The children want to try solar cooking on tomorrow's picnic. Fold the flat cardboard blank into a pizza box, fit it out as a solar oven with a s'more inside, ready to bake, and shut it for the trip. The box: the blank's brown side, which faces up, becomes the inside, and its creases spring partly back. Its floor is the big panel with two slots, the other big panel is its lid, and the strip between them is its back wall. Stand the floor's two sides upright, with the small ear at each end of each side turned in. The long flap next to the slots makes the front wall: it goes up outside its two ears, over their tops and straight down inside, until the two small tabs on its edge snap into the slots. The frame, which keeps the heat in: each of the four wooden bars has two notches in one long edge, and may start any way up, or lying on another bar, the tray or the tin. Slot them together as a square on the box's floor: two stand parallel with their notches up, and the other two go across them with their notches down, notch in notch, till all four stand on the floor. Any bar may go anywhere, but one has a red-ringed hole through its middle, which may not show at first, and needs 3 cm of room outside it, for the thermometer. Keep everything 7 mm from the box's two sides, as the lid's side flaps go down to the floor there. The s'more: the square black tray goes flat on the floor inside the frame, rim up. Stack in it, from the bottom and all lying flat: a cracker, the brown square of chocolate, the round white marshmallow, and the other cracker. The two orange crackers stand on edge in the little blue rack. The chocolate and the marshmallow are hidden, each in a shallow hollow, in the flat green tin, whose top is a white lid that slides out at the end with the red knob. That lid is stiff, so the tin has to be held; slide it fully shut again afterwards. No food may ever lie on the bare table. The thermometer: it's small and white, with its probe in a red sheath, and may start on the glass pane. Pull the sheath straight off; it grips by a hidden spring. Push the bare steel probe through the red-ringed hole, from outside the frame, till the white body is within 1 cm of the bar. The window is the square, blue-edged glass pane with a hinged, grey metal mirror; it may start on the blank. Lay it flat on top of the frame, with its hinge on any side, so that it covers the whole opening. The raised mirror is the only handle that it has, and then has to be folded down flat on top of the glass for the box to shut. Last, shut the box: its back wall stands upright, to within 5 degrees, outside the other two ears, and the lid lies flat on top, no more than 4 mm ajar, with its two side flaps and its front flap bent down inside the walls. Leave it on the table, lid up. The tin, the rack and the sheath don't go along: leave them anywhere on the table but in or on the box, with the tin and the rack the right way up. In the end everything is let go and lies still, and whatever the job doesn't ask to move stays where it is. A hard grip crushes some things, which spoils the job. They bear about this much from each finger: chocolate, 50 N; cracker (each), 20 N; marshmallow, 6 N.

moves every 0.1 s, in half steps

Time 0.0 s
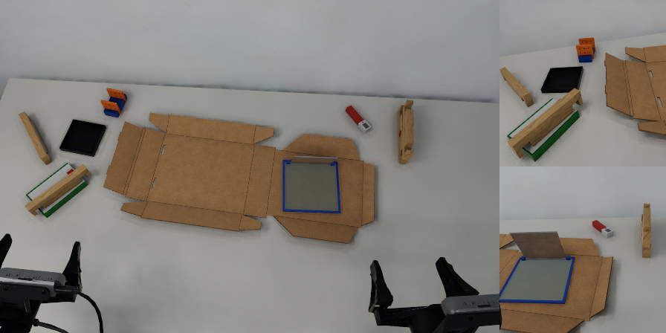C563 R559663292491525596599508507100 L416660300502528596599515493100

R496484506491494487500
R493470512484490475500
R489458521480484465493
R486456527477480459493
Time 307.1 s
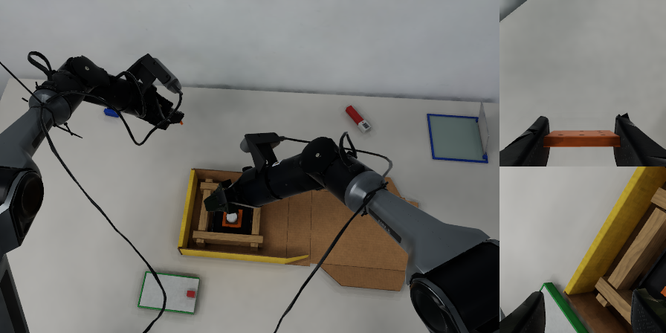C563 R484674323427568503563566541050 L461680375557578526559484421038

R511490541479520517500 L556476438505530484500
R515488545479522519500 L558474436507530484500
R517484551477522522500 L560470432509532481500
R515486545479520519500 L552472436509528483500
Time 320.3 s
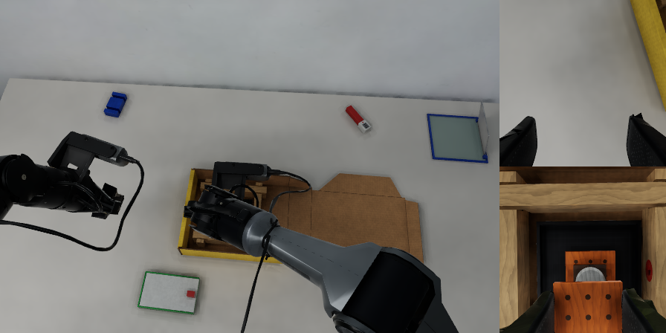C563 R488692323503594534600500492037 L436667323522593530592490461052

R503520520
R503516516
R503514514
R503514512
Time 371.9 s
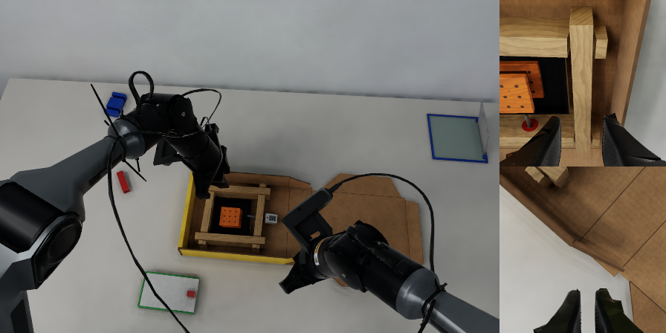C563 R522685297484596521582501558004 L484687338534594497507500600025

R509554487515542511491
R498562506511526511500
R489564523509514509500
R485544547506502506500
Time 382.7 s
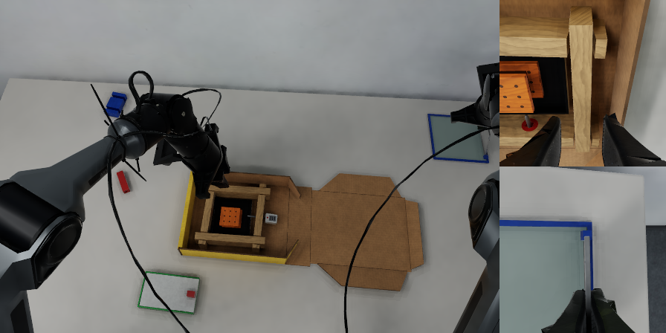C563 R623690375535588532594466491003 L484687338534594497507500600025

hold
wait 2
R498486498 L478488499510514501500
R498472498 L458478501520526505500
R486446499500496500498 L440470500528536506500
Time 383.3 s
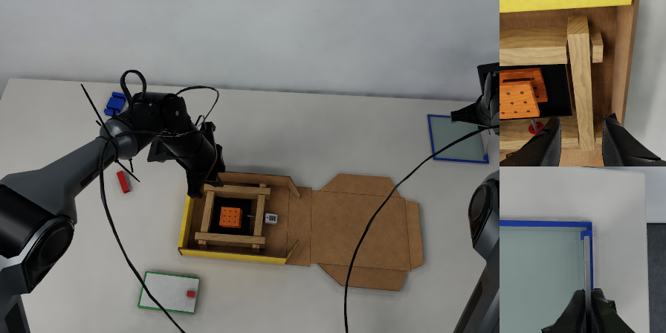C563 R623689374534589530594467492003 L480684338533594500515495599025

R474422506502494500498 L434470496531540508500
R449420515504486498498 L442476496527538508500
R427422525508478497498 L450482495523534509500
R410428532510472497498 L454486495521530509500
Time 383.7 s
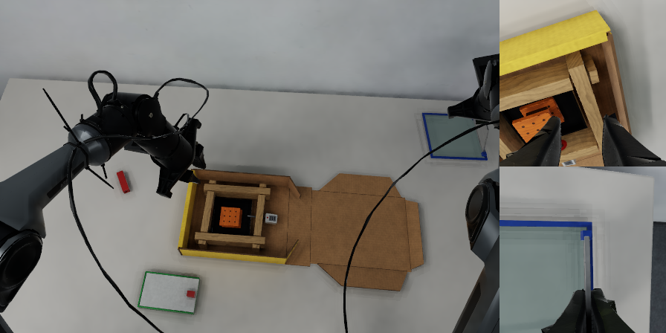C563 R617683375531590529595468499003 L471679338530595507535483592025

R432442527510480497498 L470492496514520507500
R431450521506480498498 L470494496514520507500
R425452515506478498498 L466492496514522507500
R417448514506474498498 L457488493519526509500
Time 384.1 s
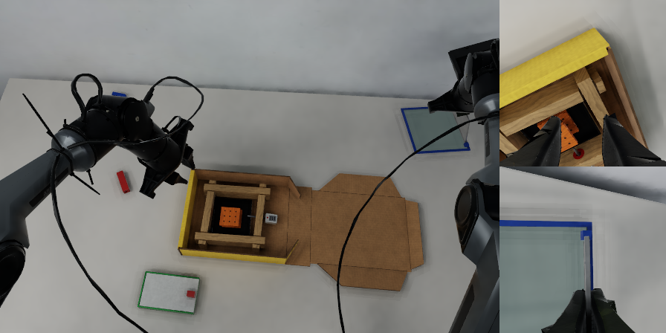C563 R607681377528591532595468508003 L466677337528595510545478587025

R437450512508480497498 L470492496514518507500
R429450513508480497498 L470492494514520507500
R423454511508478499498 L466492494514522507500
R412454510508474499498 L459490491517526509500
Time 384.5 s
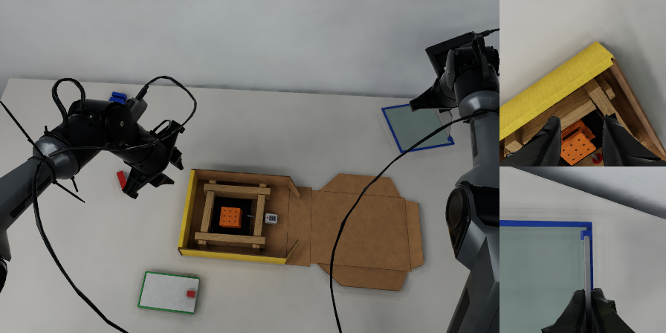C563 R594678378523591535593469520003 L460675336526595514557473577025

R434456508508480499498 L472494494512518507500
R428456509508478499498 L472494494513520509500
R420456507510476499498 L467494492515522511500
R410456504508474499498 L459492489517526511500
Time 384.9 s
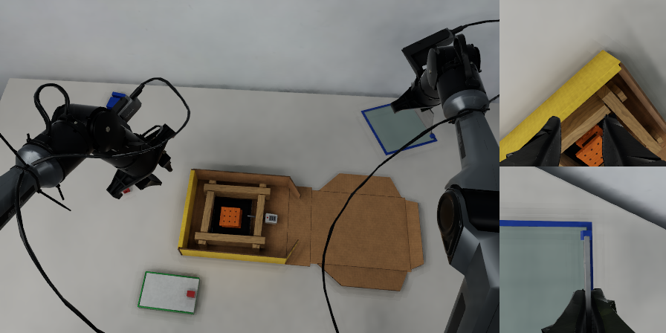C563 R583677378518591536590470531003 L456673335524595518567470568025

R434458506510480499498 L471496492513520509500
R428458507512480499498 L471496492513520509500
R420458503510476499498 L469496490513522511500
R410456504512474499498 L463494486515526513500
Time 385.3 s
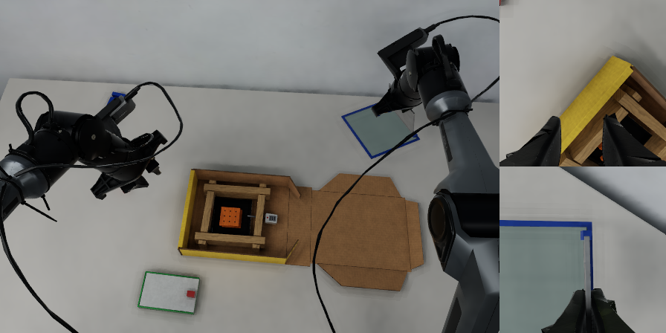C563 R572676377514592537586470542003 L451671333522595521576469558025

R430458507512480499498 L471498492513520509500
R428458501512478501498 L471498492513520509500
R422458497512476501498 L469496488513522511500
R411458494512472501498 L463496484515526513500
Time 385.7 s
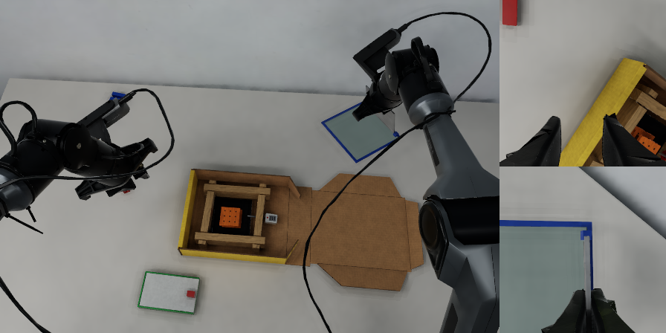C563 R561675376509592538580471552003 L446670332520595525583470547025

R434460498512480501498 L473498490511520511500
R427460495514478501498 L473498490511520511500
R421460489514476501498 L471498488513522513500
R413458486512474501498 L465498484515526515500
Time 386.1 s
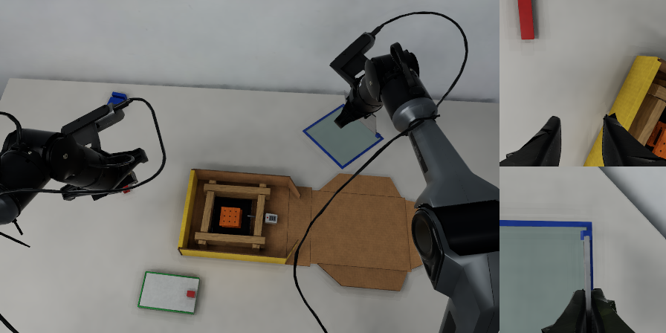C563 R552674374505592539575471559003 L442668330518594528589473537025

R431458494512480503498 L473500490511520511500
R429460489512478503498 L473500490511520511500
R425462481512476503498 L471500488511522513500
R414462476512472503498 L467500484513526515500
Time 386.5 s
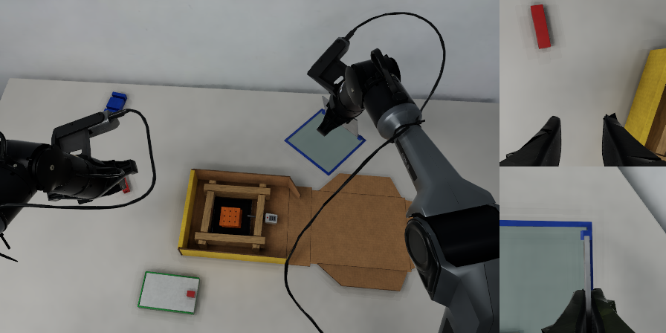C563 R541673370500592539568471568003 L438668328515594531594476524025

R433460486512480503498 L477500487511520511500
R431460483512480503498 L488502495507512508500
R428462475512478503498 L496502500504504504500
R420462467512472503498 L498504500
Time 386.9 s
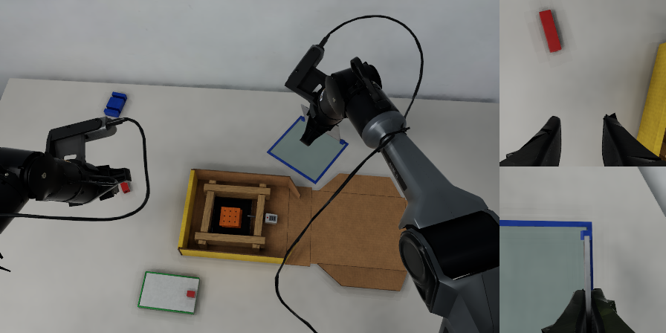C563 R529673365494592539558472576003 L435667326514593533597480516025

R436464478512478505498 L498504500
R434464476514478505498 L498504500
R428466469514476505498
R421466461512472505498
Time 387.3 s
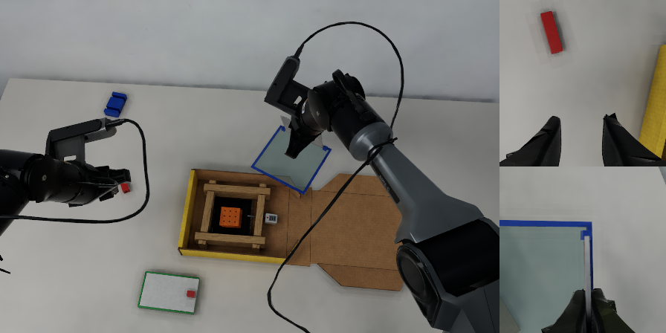C563 R520672359489592538548471583003 L435667327513593534597481515025

R438466472512480505498
R438466470512480505498
R434468464512478505498
R425470457512472507498
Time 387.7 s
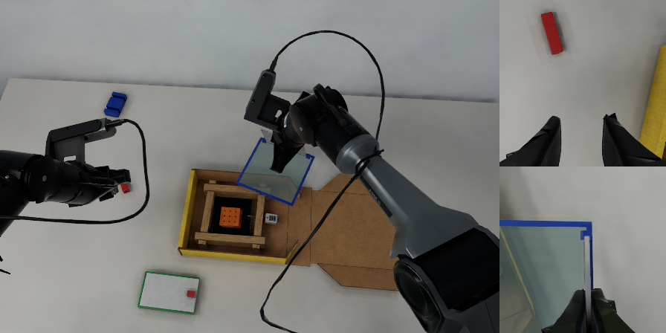C563 R511672352484592537538471588003 L435667327513593534597481515025

R440470470512478507498
R440474466511478507498
R435476460511476507498
R433478454512474507498
